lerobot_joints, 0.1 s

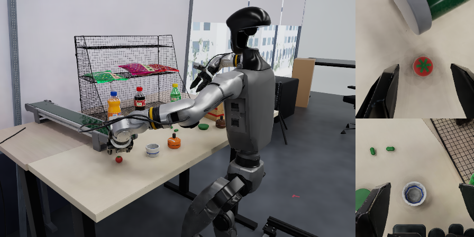R joints -78 -82 71 12 63 24 55, 345 -175 159, 36 61 -71, 86 -51 0, 70. L joints -9 74 -6 38 -37 10 -63, 268 372 45, 57 -34 -75, -51 -86 0, 50. Camera -401 902 443, 59 -75 -32, -78 -62 1
{"right_j1.pos": -78.2, "right_j2.pos": -81.5, "right_j3.pos": 71.2, "right_j4.pos": 12.0, "right_j5.pos": 63.4, "right_j6.pos": 24.0, "right_j7.pos": 54.8, "right_grip.pos": 86, "left_j1.pos": -8.9, "left_j2.pos": 73.8, "left_j3.pos": -6.0, "left_j4.pos": 37.9, "left_j5.pos": -36.8, "left_j6.pos": 10.4, "left_j7.pos": -62.6, "left_grip.pos": 61}

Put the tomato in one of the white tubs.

{"right_j1.pos": -78.2, "right_j2.pos": -81.5, "right_j3.pos": 71.2, "right_j4.pos": 12.0, "right_j5.pos": 63.4, "right_j6.pos": 24.0, "right_j7.pos": 54.8, "right_grip.pos": 85, "left_j1.pos": -13.9, "left_j2.pos": 69.4, "left_j3.pos": -9.5, "left_j4.pos": 43.8, "left_j5.pos": -32.6, "left_j6.pos": 7.7, "left_j7.pos": -62.1, "left_grip.pos": 59}
